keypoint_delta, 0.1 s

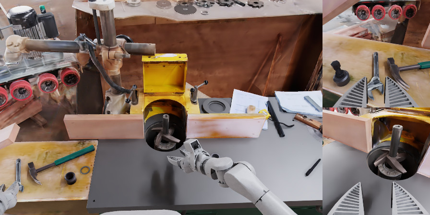R 78 949 732, -43 61 67, 83 -1 55, 61. L -591 936 564, -28 57 77, 94 -1 35, 36. Camera 1030, 1 67 74, 100 -1 0

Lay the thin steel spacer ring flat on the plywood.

R562503506503501505515502502 L500500500504500502496500499
